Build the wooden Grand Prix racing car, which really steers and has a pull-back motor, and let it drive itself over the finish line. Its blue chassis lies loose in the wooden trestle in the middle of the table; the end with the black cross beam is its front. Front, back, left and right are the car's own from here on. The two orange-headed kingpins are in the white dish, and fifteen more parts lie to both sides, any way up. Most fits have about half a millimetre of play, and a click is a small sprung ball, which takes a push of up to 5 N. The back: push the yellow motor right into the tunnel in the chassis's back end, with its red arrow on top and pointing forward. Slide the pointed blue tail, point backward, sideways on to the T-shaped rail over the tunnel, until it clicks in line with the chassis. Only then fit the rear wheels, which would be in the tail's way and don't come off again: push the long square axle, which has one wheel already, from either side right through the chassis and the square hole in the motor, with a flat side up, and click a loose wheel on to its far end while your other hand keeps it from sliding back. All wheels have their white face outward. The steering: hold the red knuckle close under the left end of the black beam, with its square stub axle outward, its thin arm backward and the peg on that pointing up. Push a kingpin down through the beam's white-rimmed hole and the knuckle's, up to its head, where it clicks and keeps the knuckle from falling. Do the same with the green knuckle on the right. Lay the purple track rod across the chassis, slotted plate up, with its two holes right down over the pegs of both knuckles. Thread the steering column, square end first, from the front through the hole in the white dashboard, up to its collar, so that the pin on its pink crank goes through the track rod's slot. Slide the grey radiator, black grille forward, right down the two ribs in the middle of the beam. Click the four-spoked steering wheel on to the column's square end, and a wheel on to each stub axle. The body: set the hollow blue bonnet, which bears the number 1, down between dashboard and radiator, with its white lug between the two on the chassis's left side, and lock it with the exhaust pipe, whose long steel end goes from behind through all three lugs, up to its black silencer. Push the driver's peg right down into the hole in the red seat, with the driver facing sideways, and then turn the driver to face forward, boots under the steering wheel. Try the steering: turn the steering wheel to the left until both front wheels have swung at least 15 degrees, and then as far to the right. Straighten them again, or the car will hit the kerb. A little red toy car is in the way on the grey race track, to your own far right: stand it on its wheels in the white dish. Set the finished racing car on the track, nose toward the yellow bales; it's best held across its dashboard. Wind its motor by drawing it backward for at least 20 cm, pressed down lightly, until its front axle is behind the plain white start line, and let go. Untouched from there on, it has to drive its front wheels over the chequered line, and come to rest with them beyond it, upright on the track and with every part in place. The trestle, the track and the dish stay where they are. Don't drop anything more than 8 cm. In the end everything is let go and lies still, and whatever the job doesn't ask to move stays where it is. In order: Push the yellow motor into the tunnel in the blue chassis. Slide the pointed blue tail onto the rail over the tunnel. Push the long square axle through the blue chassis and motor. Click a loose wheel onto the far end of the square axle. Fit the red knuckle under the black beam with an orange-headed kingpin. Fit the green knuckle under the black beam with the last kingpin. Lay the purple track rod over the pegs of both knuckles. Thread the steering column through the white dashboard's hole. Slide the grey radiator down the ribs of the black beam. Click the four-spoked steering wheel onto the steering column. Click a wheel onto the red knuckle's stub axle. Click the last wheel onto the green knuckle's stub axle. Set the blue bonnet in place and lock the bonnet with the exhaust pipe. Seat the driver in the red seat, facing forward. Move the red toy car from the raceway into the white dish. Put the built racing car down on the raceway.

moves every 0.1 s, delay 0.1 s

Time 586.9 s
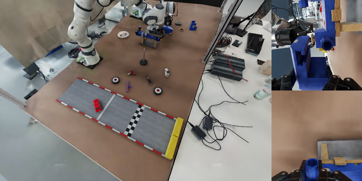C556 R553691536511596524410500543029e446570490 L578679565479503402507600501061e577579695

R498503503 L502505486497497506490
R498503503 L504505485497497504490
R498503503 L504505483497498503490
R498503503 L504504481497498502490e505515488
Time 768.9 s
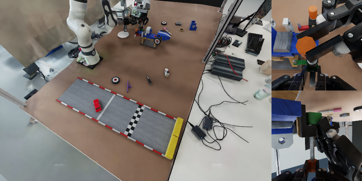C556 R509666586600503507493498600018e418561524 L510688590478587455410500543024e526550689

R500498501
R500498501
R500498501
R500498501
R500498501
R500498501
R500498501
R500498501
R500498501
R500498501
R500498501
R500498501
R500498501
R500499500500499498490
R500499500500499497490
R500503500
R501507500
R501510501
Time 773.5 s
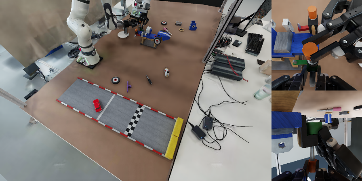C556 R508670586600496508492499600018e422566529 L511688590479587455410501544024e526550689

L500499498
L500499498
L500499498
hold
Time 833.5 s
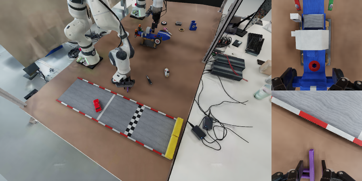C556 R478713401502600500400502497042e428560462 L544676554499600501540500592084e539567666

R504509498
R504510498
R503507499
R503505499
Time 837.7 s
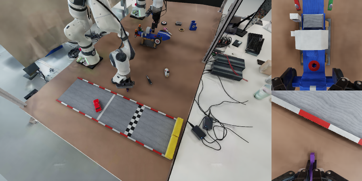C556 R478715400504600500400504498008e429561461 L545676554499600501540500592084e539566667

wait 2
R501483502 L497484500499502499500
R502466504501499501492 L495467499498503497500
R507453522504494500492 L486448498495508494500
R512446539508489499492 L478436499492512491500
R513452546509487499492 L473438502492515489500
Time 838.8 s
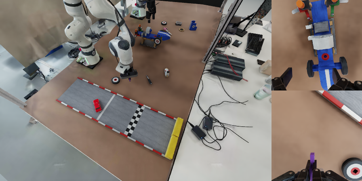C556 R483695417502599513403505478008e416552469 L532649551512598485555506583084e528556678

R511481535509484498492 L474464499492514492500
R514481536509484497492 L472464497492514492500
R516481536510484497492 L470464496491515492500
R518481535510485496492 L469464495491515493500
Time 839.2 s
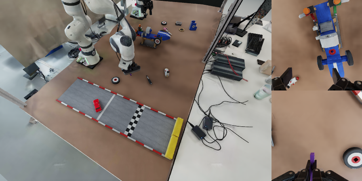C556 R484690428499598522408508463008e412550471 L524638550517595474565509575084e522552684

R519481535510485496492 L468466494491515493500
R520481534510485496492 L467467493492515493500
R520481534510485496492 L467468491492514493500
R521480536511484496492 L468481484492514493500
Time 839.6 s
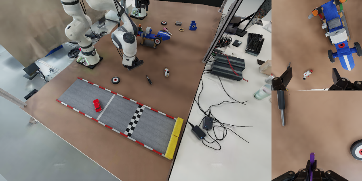C556 R487685439497595531415514450008e410549473 L513628547519591463575511565084e518549688

R523480539512483496492 L471493477492513494500
R521483533510486496492 L478502478494511496500
R522483534510485495492 L488513479497506498500
R522483536511484495492 L496520479499503500500
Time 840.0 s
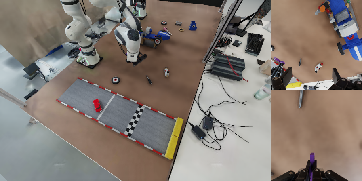C556 R490680450494592539424522438008e410549475 L506626543520587454583510556084e517549688

R520484531510487496492 L500520481
R522484533511486496492 L500514483
R523483536512485495492 L499507486
R522487530510487495492 L498501488
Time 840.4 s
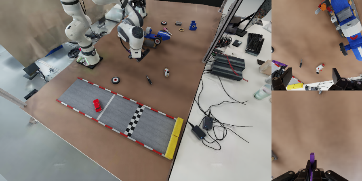C556 R493675461490587547436531430008e411549476 L507631541520587454583510555084e518551685

R523488532511486495492 L498498489
R524488535512484495492 L498497489
R523491530510487496492 L499497489
R525490532511486496492 L499498490
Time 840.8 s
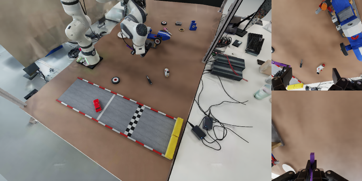C556 R495670472486583554448540425008e412549476 L506631540520586454583510555084e519551684

R525489535512484496492 L499500493
R524491530511487496492 L500502496
R525491532512486496492
R526490536513485495492
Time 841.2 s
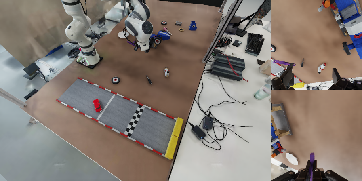C556 R498666481480578559461549422008e416550477 L506631537518587453583512554084e519552683

R524493530511487496492 L501499502
R526492533512486496492 L501498503
R526490536513485495492 L501499503
R525492530512488496492 L501499503
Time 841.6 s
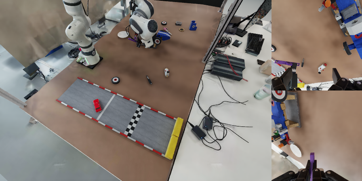C556 R501662492474572564475559423008e420552477 L506631537518587454583512555084e520552682

R526492533513487496492 L501499503
R526490536514485495492 L501499503
R524493530512488496492 L501499502
R526492533513486495492 L501499502
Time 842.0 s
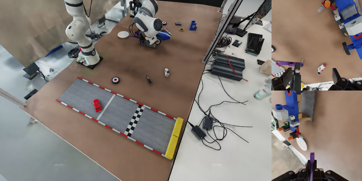C556 R503658502467567567488567427008e425554477 L506631538519587454583511555084e520552682

R526491536514485495492 L501499502
R525492530513488496492 L501499502
R526492534514487496492 L501499502
R527491537515486495492 L500499502
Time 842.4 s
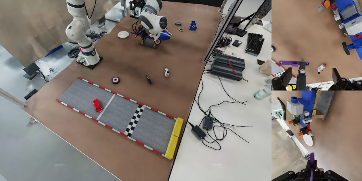C556 R506655511460561568501575434008e430557478 L506631538519587454583511555084e520552682

R525493530513488496492
R525493532512489496492
R525493531512490497492 L500501502
R524492530512491497492 L500502502
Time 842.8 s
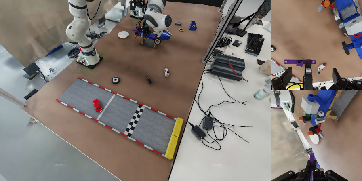C556 R509651520453555569511581442008e435561478 L506630538519587454583511555084e519552683

R523493527511492497492 L500502502
R521496520508495498492 L500502501
R520497517507497498492
R519497515506498499492
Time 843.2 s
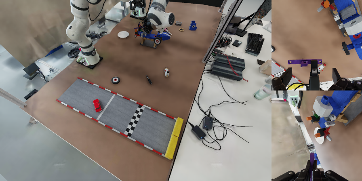C556 R511649526449552568517584448008e439564479 L506631538519587454583511555084e519552683

R518497514506499499492
R517498514505499499492
R517498513505499499492
R516498513505499500492
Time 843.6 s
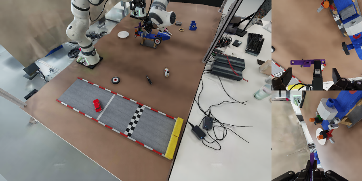C556 R512648529448552568519585450008e441565479 L506631538519587454583510555084e519552683

R516498513505500500492
R516499512505500500492
R515500509504501500492
R514500507504501500492
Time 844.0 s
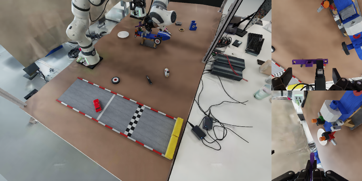C556 R513648532447551568520585452008e441566480 L506631538519587454583510555084e519552683

R514500505503501500492
R513500505503501500492
R513500505503501500492
R513501505503501500492
R511501504503501501492
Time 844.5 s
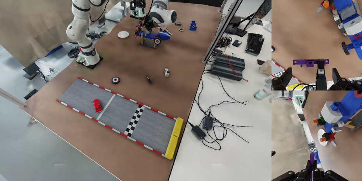C556 R514647532447550568520586453008e442567479 L506631538519587454583510555084e519552683

R508502502
R505501501
R502499500
R500497499
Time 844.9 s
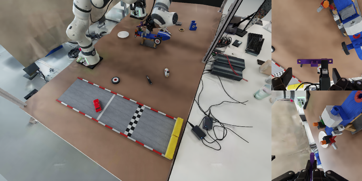C556 R516649533447548570520587455008e445569479 L506631538519587454583510555084e519552683

R499497499
R499497499
R498499499
R498500500
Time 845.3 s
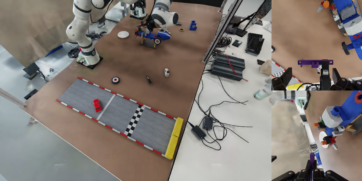C556 R517648533447548570519587455008e445569479 L506631538519587454583510555084e519552683

R498500500
R498500500
R498500500
R498500500
R498500499
R498500499
R498500499
R498500500
R498501500
R498501499
R498501499
hold
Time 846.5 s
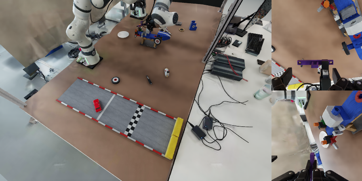C556 R516647533447548570519587454008e444569479 L506631538519587454583511555084e519552683

hold
hold
hold
hold
L504504494500500500460
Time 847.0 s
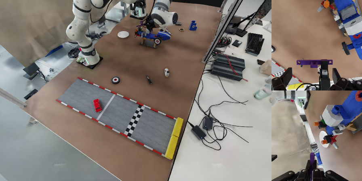C556 R516647533447548570519587454008e444569479 L506631538519587454583511555084e520552683

L507508487500500500460
L509514483500500500460
L509518480500500500465
L508518478500500500475
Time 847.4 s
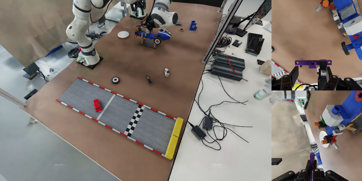C556 R516647533447548570519587454008e444569479 L508633537519587455583510555051e520553681

L505514479499500500485
L503511480499499500494
L502509481
L502509482
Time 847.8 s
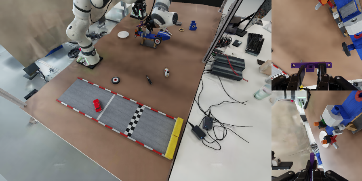C556 R516647533447548570519587454008e444569479 L510637535519587455583510554035e522554678

L501509483
L501509483
L501510483
L500507484
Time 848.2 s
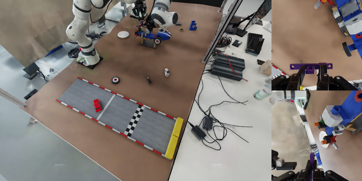C556 R516648533447548570519587454008e444569479 L510639534519587455583510554035e523555677

L500505485
L500503486
L500502487
L500502487
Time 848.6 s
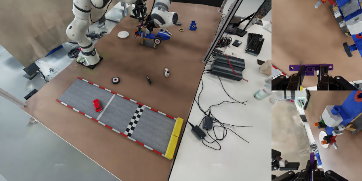C556 R516648533447548570519587454008e444569479 L510640533519587455583510554035e523556675

L499502489
L499502492499499500464
L500502496500500500464
L501500499500500500467
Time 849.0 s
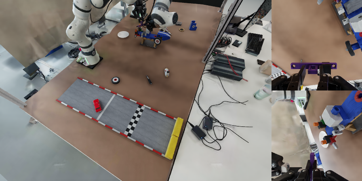C556 R516648533447548570519587454008e444569479 L510641530519587454583511555022e524557674

L501499501500500500477
R501499502 L500498501500500500479
R500499502 L500498502500500500479
R500499502 L500498502500500500480
R500499502 L500498502
R500499502 L500498502
R500499502 L500498502
R500499502 L500498502
R500499502 L500498502
R500499502 L500498502
R500499502 L500498502
R500499502 L500498502
R500500502 L500498502
R500500502 L500499502
R500500502
R500501502
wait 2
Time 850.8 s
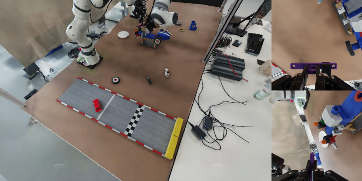C556 R516648533447549570520587454008e444568479 L510641530519587454583511555020e524557673

R501501501500501500516
R501501500500501500516
R501501500500501500516
R501501498500501500507
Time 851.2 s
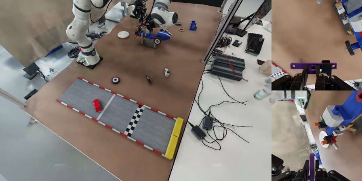C556 R516648534447548570519587455024e444568479 L510640530520586453583511555020e524557674

R502500496 L500504500
R502500495 L499506500
R502499495 L499506500
R501499496 L499506500
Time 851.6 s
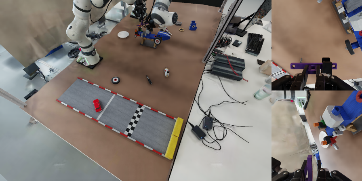C556 R516648534447549570519587454024e444568479 L510639530520586453582511555020e523557674

R501499497 L499505500
L500504500
L500502499
hold
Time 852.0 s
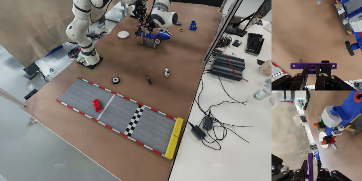C556 R516648533448549570519587454024e444568479 L510641530519587454583511555020e524557674

hold
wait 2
R507492490 L500504512503497502490
R515485480 L501509525506494503490
R516483477 L502510528507494503490
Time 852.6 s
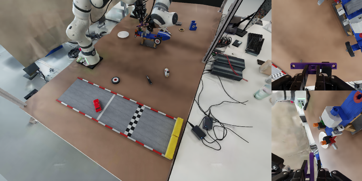C556 R517647532449549571519587454024e444569478 L510642531518588456581512557020e524557674

R518481467498499500540 L503512536509492503490
R518483461495499499540 L504511541511490504490
R517485459494498499540 L504511543511489504490
R506494460489499496540 L505513547512487504490
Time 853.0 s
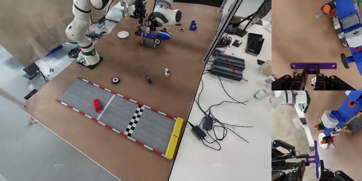C556 R523641523452552571520585452044e444569476 L509647539515593466576512564020e524556675

R495502461485500494540 L505516551513485505490
R489506470485500494535 L505514545510487504490
R481509473483501492527 L505516545510485504490
R474513474481502490518 L505519546511483505490
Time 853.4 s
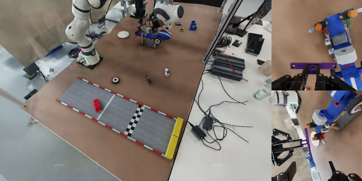C556 R523641514455562565524578442078e441566476 L510652550511597478568509573020e523555678

R473513478483502491509 L505517541509485503490
R467515478482502490500 L505520540509484504490
R464517478481501489500 L505524541510483505490
R467516481484501490500 L504520536509485504490
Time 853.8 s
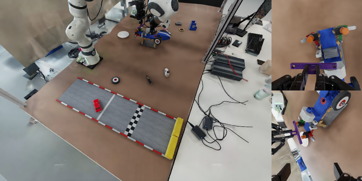C556 R518644508463575555527565429088e430558479 L509659559506599489557506582020e524554679

R464517481483501490500 L505526533509484504490
R462519479481501489500 L504531530509483505490
R467517481483501490500 L503528524507486504490
R463517481481501490500 L503530517505489502490
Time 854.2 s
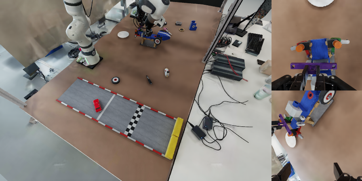C556 R511649503472585544531551420088e418551482 L510667567501600497546502589020e525555679

R461518479479502488500 L503530509503492501490
R458521477477503487500 L502522504501494500490
R455521478476504486500 L502515501500496499490
R463515484482502490500 L502508499499497498490
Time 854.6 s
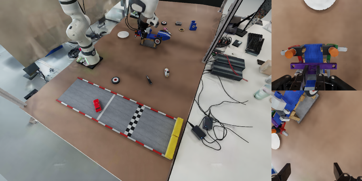C556 R503655497483595528532532411088e404546486 L510674570498600501543500590020e527556677

R465513486483502490500 L503503499498497498490
R470511486484502491500 L503502498498497497490
R474512486484501491500 L503502499498497497490
R478509489487500493500 L503502500499498497490
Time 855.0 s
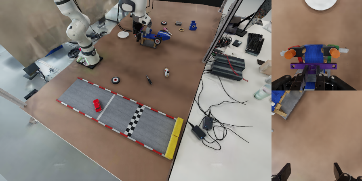C556 R494659494492599514531516406088e391545489 L510675570498600500541500591020e527556676

R481507491489500494500 L503501501
R484505491491500495500 L503500501
R487505491493500496500 L502499500
R488504492493499496500 L502499501
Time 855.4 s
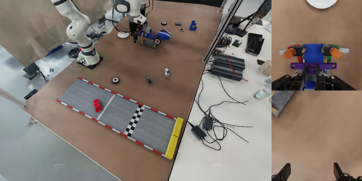C556 R490661492496600507530508405088e384545491 L510675569500600500540500591020e527556676

R490504492494499496500 L501499501
R490504493493499497500
R490504493493499497500
R493502494494498497500
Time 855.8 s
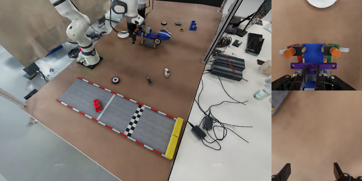C556 R487663491498600504529505404088e381545492 L510675569500600500540500591020e527556676

R495500494496498498500
R497499495496498498500
R499499495497498498500
R499499495497498499500
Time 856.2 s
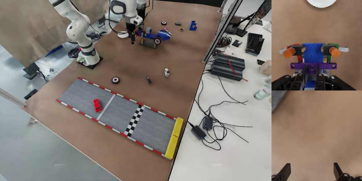C556 R486663491499600503529503404088e379545492 L510675570500600500540500591020e526556676

R499499495497498499500
R499499496497499499500
R500499498
hold
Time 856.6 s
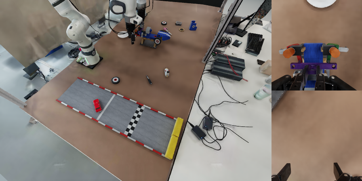C556 R486663490500600501530501405088e378545492 L511675570500600500540500591020e526556677

hold
hold
hold
hold
hold
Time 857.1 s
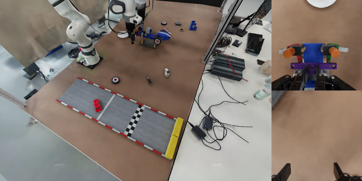C556 R486663490500600500530500405088e377545493 L511675570500600500540500591020e526556677

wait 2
L500499500502500500490
L500498500505500500490
L501498501507499499490
L501497500509499499490
L500497498510499499490
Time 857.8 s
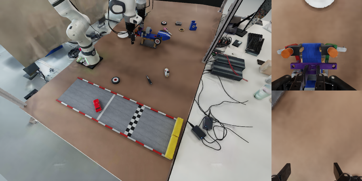C556 R486663490500600500530500405088e377545493 L511674571502600503540496591020e526556676

L499498496510499500490
L499503495508499500490
L500508494506499500490
L500509495504499500490
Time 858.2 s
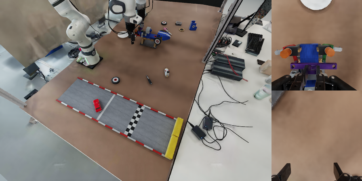C556 R486663490500600500530500405088e377545493 L511674571502600509540491591020e526557674

L500507496503499500490
L500504496503499500490
L500502495
L500501495
